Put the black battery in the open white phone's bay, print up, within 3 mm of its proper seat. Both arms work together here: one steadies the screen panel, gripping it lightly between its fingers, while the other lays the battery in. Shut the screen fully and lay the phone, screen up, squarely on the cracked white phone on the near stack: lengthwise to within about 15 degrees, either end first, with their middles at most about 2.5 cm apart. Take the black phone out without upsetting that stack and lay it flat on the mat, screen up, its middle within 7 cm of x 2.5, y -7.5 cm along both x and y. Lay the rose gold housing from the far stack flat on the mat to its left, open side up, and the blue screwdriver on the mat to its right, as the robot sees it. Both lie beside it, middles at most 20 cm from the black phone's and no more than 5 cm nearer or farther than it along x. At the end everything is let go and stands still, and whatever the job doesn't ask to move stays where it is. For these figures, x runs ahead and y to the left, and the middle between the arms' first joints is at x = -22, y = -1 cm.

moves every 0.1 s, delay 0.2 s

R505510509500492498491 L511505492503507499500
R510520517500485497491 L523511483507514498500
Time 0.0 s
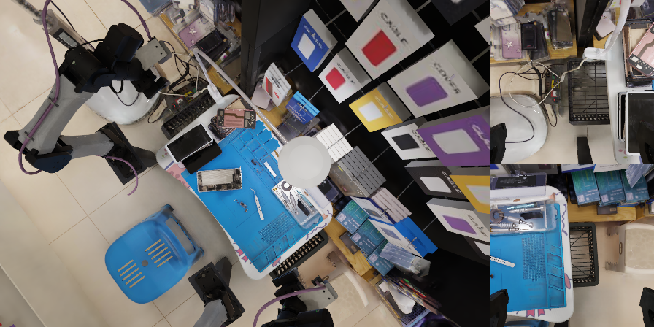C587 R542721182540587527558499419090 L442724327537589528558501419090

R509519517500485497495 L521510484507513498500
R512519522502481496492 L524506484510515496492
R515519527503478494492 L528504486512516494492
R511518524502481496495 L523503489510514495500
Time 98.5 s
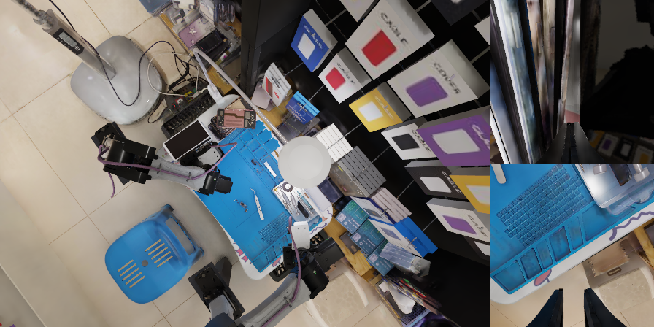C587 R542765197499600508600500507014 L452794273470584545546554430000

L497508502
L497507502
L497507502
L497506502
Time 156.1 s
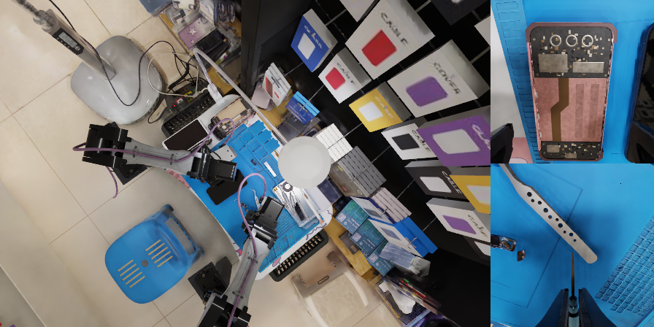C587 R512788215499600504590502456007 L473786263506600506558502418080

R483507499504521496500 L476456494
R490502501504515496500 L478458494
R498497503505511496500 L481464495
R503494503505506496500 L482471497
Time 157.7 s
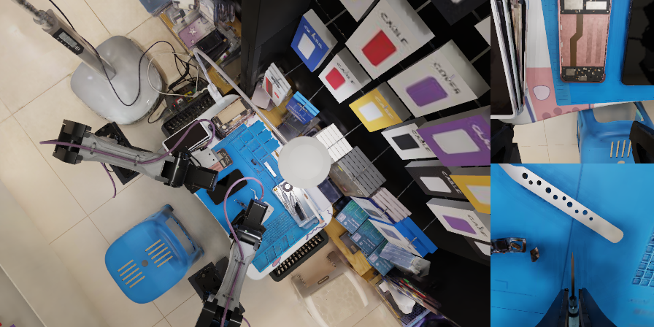C587 R505791214504600506576501435007 L460765259503600507557504418080

L501487500
L501488500
L500492501
L499497501
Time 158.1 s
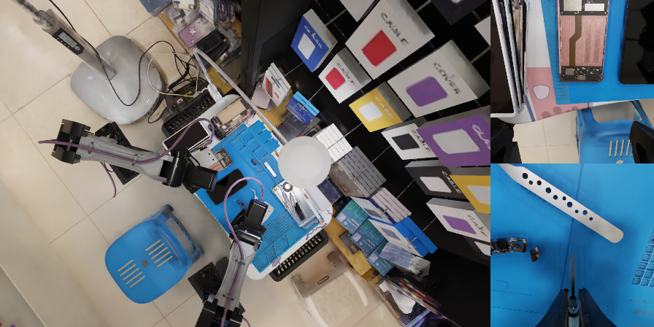C587 R505791214504600506576501435007 L460763259505600506558502418080

hold
hold
hold
hold
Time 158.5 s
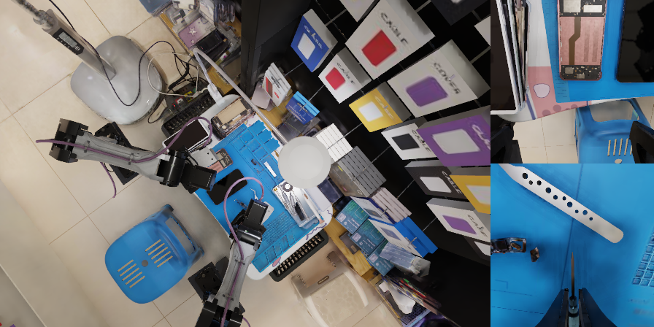C587 R505791214504600506576501435007 L460762259505600506558502418080

R500508500
R500516500
R500518500
R501518502
R501514503
R502510503
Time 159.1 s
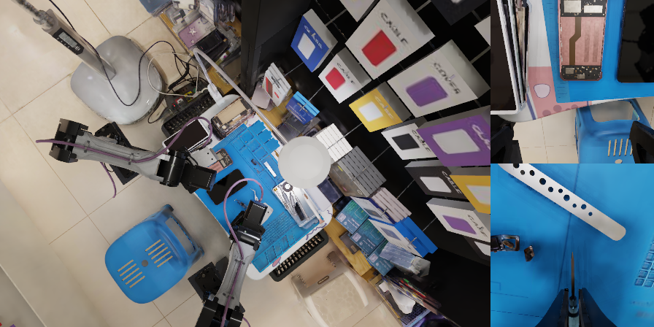C587 R505793213504600506576501435007 L460762259506600506558502418080

R501508502500500500516
R501507501500500500516
R500507500499500500511
R500507501
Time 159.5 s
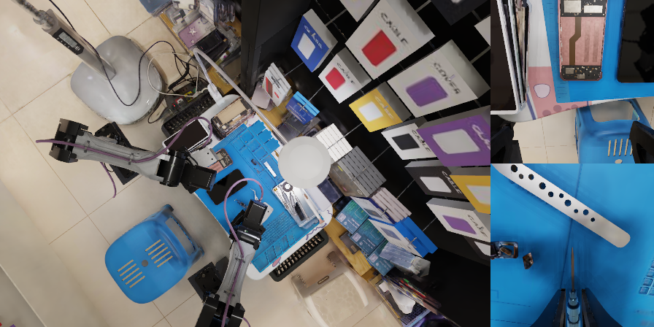C587 R505795214504600507576501435016 L460762259506600506558502418080

R500506501
R500504500
R501484500
R501466500
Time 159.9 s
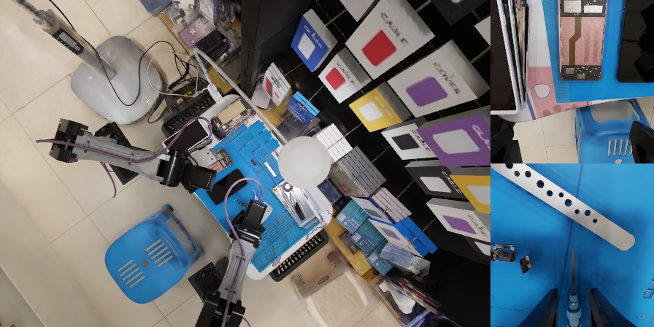C587 R505796214504600506576501435021 L460762259506600506558502418080

R502451496
R503441493
R503444476
R503450460
